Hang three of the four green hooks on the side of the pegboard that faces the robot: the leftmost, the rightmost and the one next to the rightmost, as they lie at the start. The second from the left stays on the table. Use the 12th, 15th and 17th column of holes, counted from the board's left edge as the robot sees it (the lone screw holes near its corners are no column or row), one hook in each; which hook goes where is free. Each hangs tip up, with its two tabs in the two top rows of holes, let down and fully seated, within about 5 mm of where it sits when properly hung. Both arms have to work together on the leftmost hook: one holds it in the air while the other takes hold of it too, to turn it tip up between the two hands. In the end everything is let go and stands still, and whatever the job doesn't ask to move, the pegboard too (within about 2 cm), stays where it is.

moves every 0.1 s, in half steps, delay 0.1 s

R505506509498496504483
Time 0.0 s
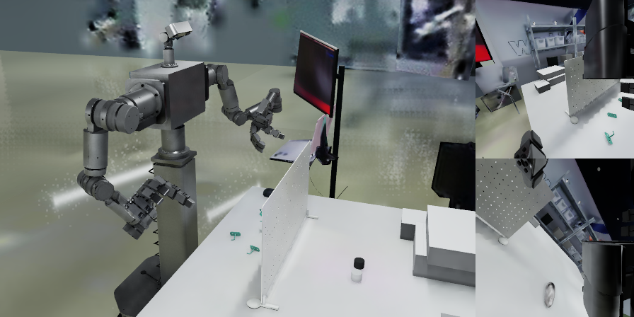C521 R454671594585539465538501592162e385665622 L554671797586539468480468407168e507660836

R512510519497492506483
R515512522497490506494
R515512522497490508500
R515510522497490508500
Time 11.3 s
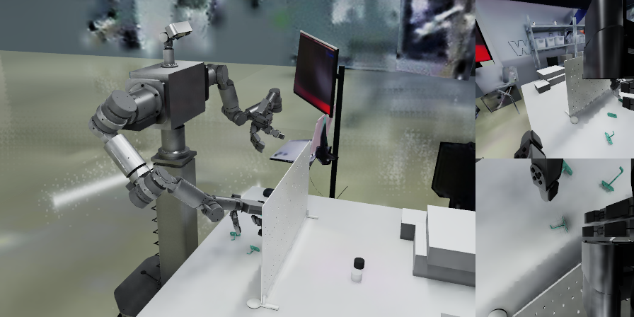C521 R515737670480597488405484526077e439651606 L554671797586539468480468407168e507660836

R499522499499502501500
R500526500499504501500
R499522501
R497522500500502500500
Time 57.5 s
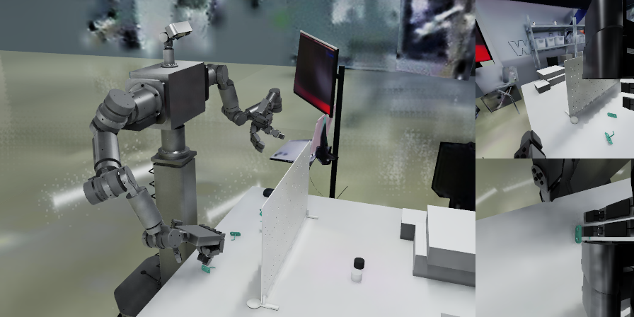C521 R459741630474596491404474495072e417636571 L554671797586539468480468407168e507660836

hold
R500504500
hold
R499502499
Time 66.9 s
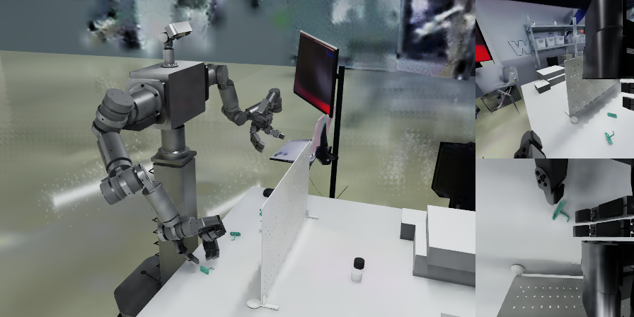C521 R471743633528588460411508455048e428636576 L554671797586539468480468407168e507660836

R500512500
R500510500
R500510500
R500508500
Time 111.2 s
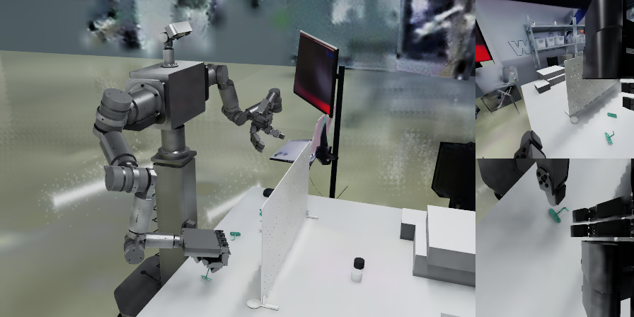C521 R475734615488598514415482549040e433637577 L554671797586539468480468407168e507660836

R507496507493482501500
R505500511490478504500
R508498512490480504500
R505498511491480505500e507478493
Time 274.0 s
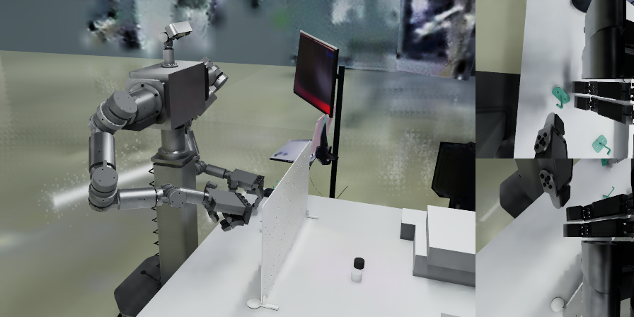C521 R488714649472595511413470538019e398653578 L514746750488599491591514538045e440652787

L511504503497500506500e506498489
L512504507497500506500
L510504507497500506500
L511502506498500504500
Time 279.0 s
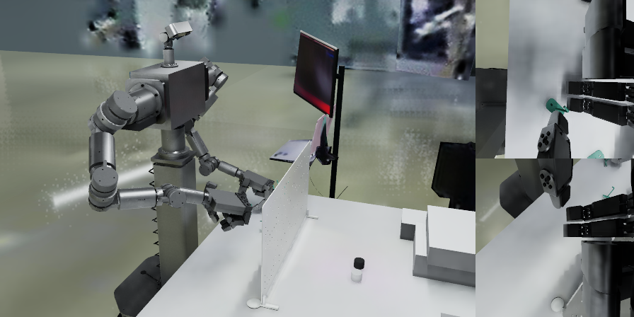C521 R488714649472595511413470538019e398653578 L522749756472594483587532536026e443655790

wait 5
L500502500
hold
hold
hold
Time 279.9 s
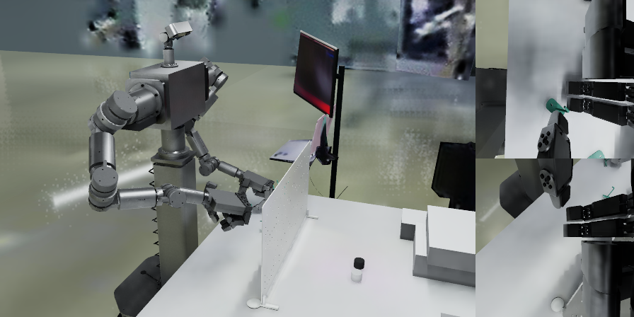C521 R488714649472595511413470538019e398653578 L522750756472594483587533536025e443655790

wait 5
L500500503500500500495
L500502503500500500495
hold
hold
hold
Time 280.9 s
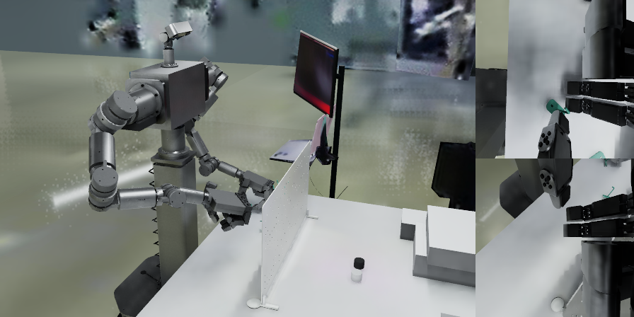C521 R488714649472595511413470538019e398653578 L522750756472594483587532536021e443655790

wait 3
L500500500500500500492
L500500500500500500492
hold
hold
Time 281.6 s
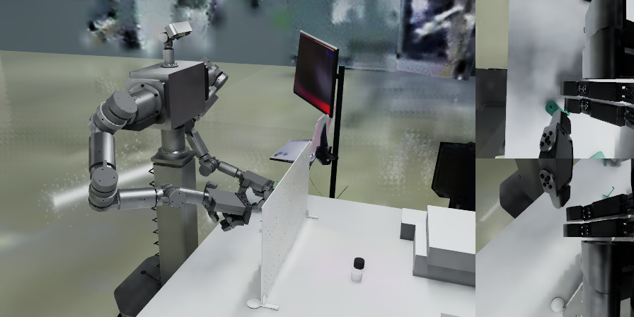C521 R488714649472595511413470538019e398653578 L522750756472594483587532536012e443655790

hold
hold
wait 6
L500500500500500500512
L500500500500500500512
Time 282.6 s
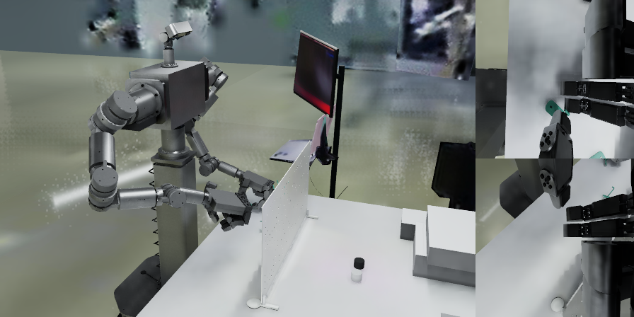C521 R488714649472595511413470538019e398653578 L522750756472594483587532536020e443655790

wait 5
L500498500
L497498497
hold
L497500497
L500498497
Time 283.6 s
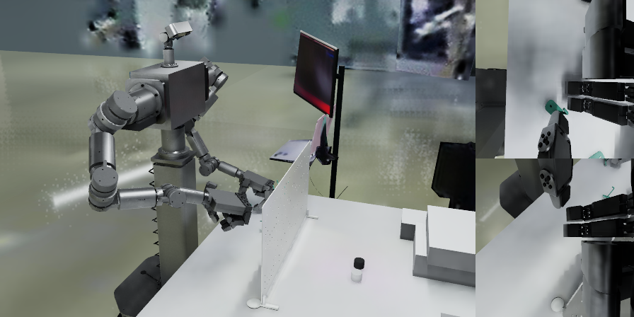C521 R488714649472595511413470538019e398653578 L523750756472595483588532536024e443655790

hold
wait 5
L497500500
L496500498
L496502498
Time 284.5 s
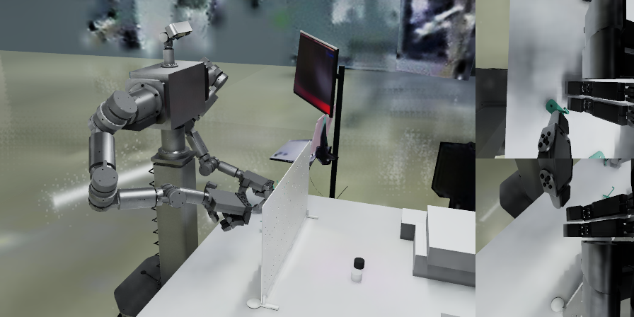C521 R488714649472595511413470538019e398653578 L522750756472594483587532536024e443655790

hold
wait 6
L499500499
L499498496
hold
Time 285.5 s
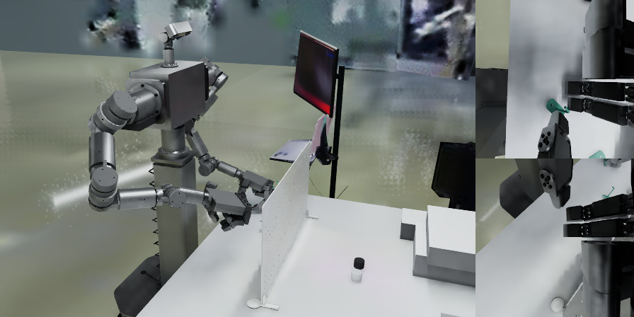C521 R488714649472595511413470538019e398653578 L522750756472595483587532536024e443655789

hold
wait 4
L500502503500500500495
L500502503500500500495
hold
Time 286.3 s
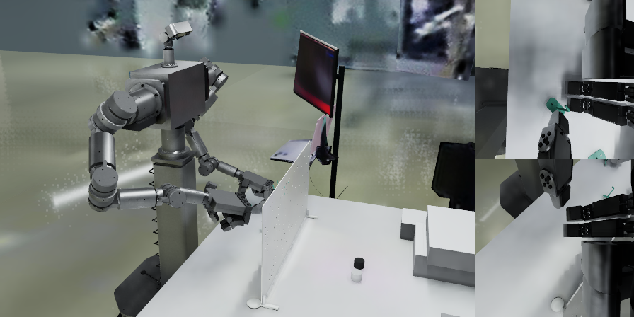C521 R488714649472595511413470538019e398653578 L522750756472595483587532536021e443655789

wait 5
L501500501
L501500504
L500502503
hold
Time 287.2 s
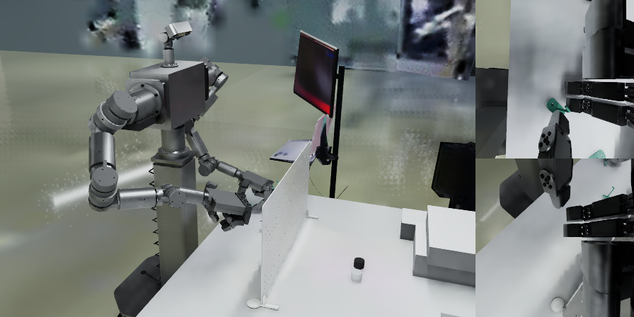C521 R488714649472595511413470538019e398653578 L522750756472595483587532536021e443655789

hold
hold
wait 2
L500500500500500500492
L501498499500500500492
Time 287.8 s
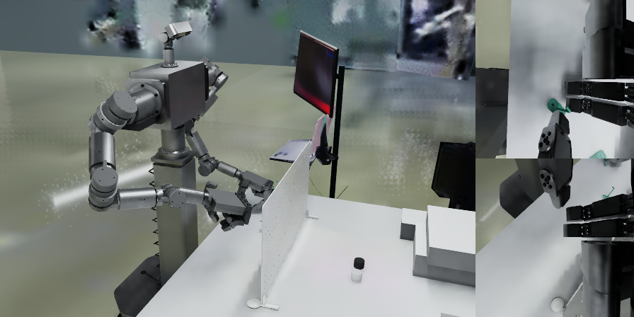C521 R488714649472595511413470538019e398653578 L521750756472594483587532536018e443655790

hold
hold
hold
hold
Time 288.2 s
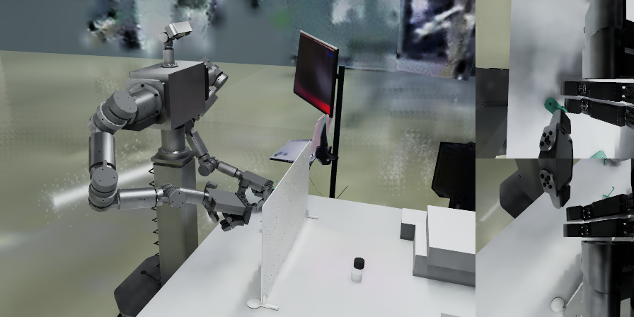C521 R488714649472595511413470538019e398653578 L521750756472594483587532536012e443655790

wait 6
L500502500500500500510
L500500500500500500510
hold
hold
hold
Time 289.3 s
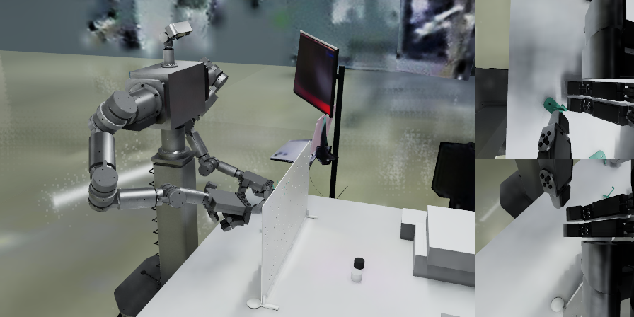C521 R488714649472595511413470538019e398653578 L522750756472595483588532536022e443655790

hold
hold
hold
L499502501
L498502504
L498500504
L497500503
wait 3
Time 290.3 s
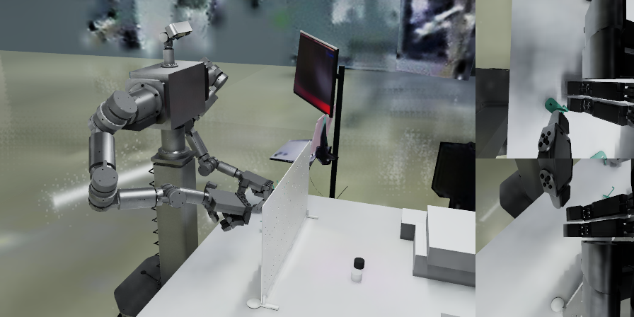C521 R488714649472595511413470538019e398653578 L521750756472594483587532536022e443655790

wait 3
L500500503
L500502506
L500502503
hold
hold
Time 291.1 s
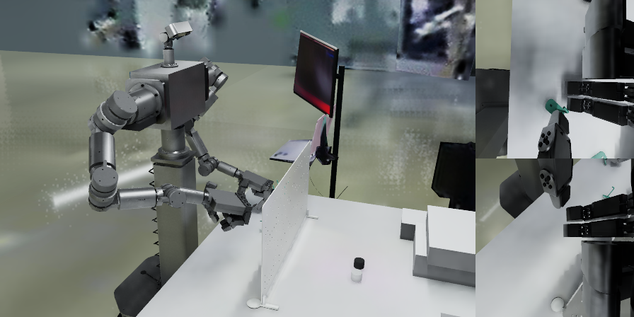C521 R488714649472595511413470538019e398653578 L521750757472595483588532536022e443655790

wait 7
L499500501500500500490
L500500500500500500490
hold
hold
hold
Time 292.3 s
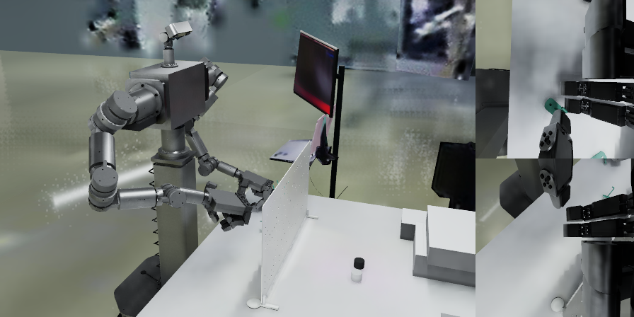C521 R488714649472595511413470538019e398653578 L521750757472595483588532536012e443655790

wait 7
L500500500500500500508
L499500501500500500508
hold
hold
hold
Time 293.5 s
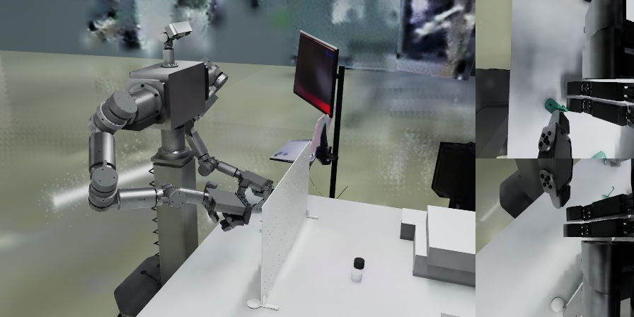C521 R488714649472595511413470538019e398653578 L521750757472595483588532536020e443655790

hold
hold
hold
L501500501
hold
L500500503
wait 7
L500500503
L503500503
hold
hold
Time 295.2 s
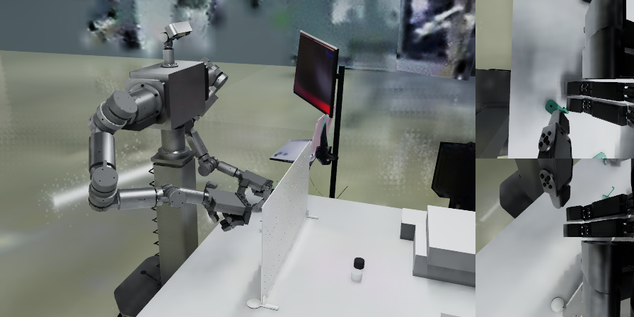C521 R488714649472595511413470538019e398653578 L521750758472594483588532536020e443655791

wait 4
L500500500500500500492
L500500500500500500492
hold
hold
hold
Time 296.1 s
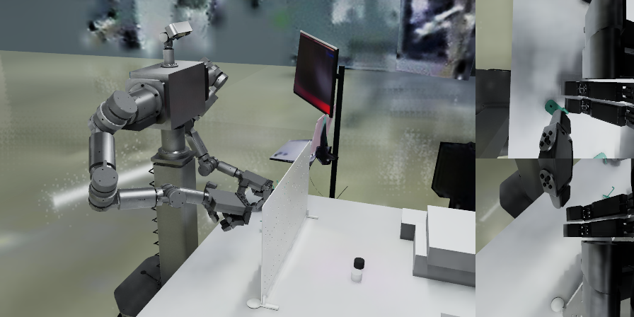C521 R488714649472595511413470538019e398653578 L521750758472594483588532536012e442655791

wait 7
L500490500
L500480500
L499478501
L500476500
L499486501
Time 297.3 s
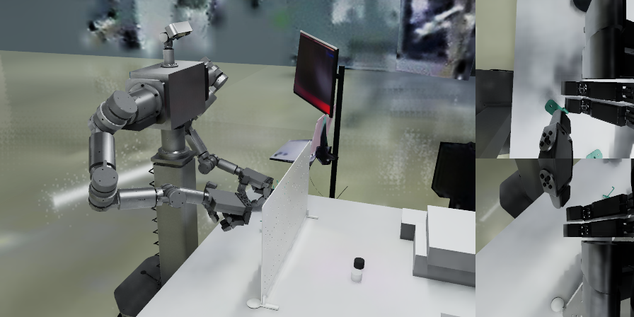C521 R488714649472595511413470538019e398653578 L522746759472595483587532537012e440654791

hold
hold
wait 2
L495498489503510494500
L489496477506520486500
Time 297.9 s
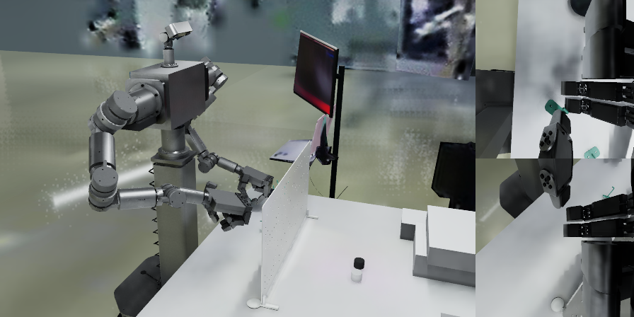C521 R488714649472595511413470538019e398653578 L521745758473595484589531534012e439654792

L489496480506520486500
L489498480505518487500
L488498476506522486500
L488498478505520487500
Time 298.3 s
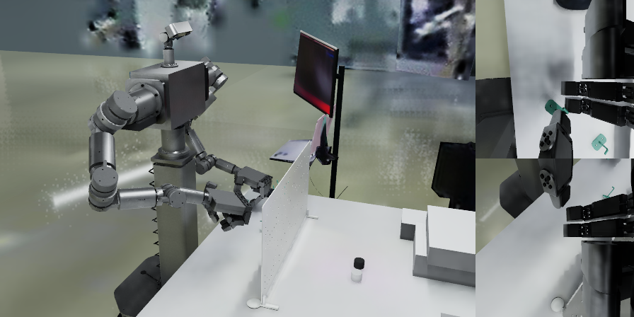C521 R488714649472595511413470538019e398653578 L519744753482598492596519521012e439655795

L489496480505518487500
L489498477508522485500
L491498478506520486500
L489498480505518487500
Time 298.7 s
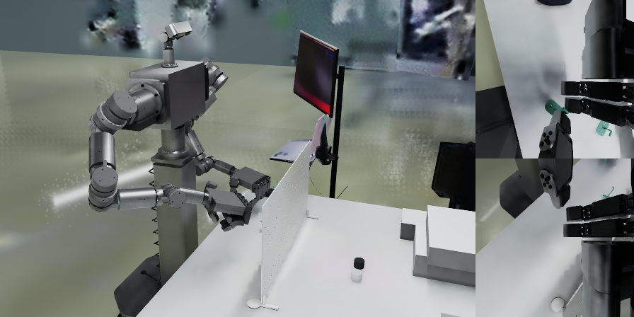C521 R488714649472595511413470538019e398653578 L517743748491600499599509508012e440657798

L488496476506522486500
L489496477505520487500e506510527
L489498480505518487500e509512527
L488498478506522486500
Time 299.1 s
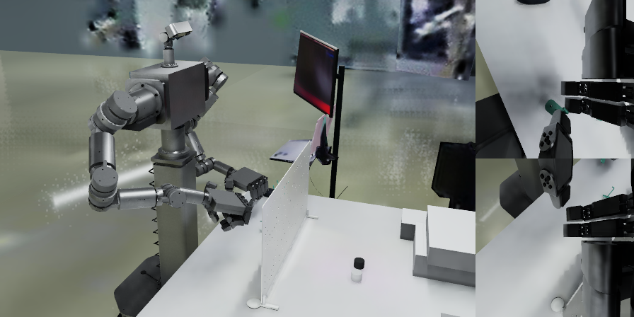C521 R488714649472595511413470538019e398654578 L514743744500600503600500495012e441658802

L491496478506520486500
Re494506508 L491498478506520486500
Re494508508 L488498476505520485500
L489498480505518487500
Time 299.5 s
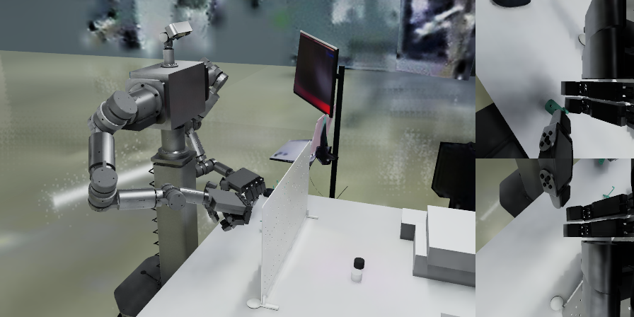C521 R488714649472595511413470538019e397654579 L512742738514599507597488478012e443660805

L489498480505520487500
L489498477506522483500
L491498478505518487500
L491498478505520487500
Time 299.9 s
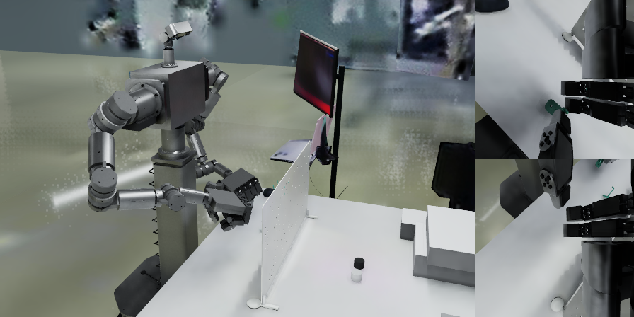C521 R488714649472595511413470538019e397654579 L510742734524597508591480463012e446662807

L489498477508522485500
L489498480506518486500
L491498478505518487500
L488498476506522486500
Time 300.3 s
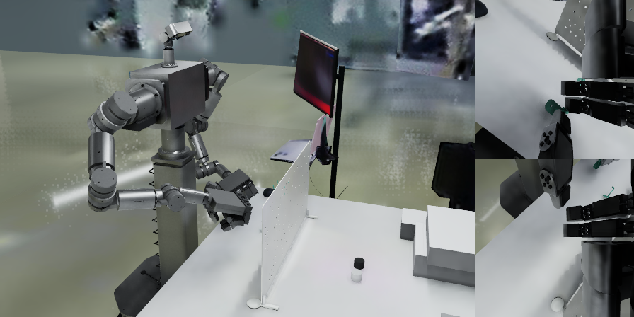C521 R488714649472595511413470538019e397654579 L508741730534594508583474451012e449663809

L491498478506520486500
L491498478505520487500
L489498477506522486500
L491500481506518486500
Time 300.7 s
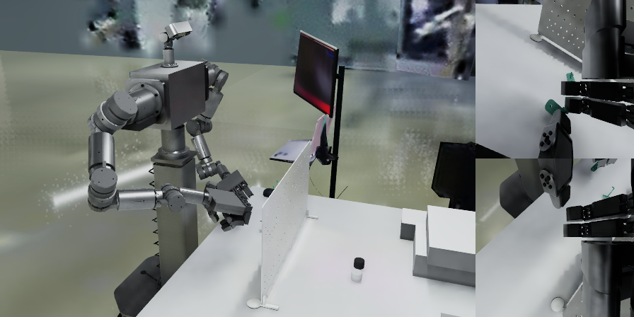C521 R488714649472595511413470538019e397654579 L505741724546589505569468436012e453665810

L491498478505518485500
Re494506508 L488498476505522485500
Re494506508 L491500478505520487500
L492500480506518486500
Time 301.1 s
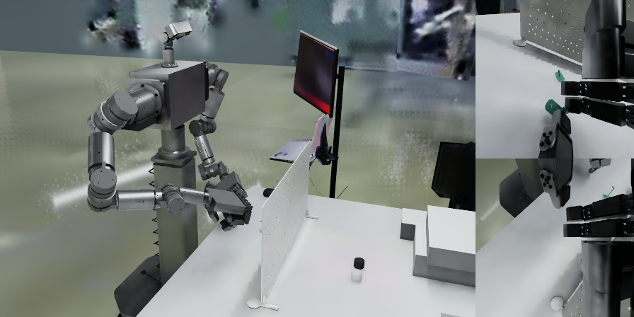C521 R488714649472595511413470538019e397655580 L503741719556583501556463426012e457666810

L489498477508522485500
L491498478505520487500
L492498477505518487500
L489498477506520486500
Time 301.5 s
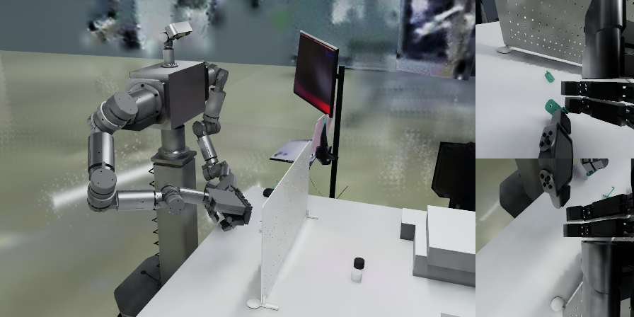C521 R488714649472595510413470538019e396655580 L501740715563578497542462418012e460666810

L491498478506520486500
L491498478505520485500
L491498476505522485500
L491500478505518487500
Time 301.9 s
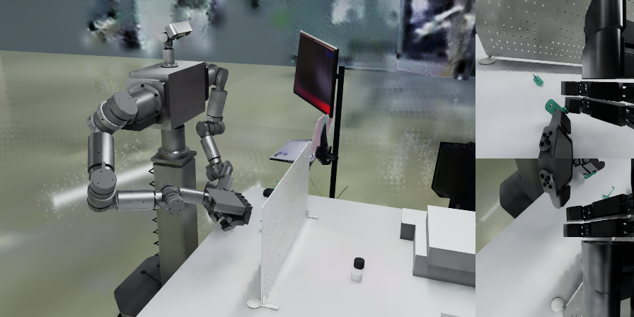C521 R488714649472595511413470538019e396655580 L498740710570571489525462411012e465667809

R502502511499498501500 L493500484505514490500
R506506521 L493500487503512492500
R510504529500498503500e509524533 L496498487503510492500
R509504527e507524534 L495500489503510492500
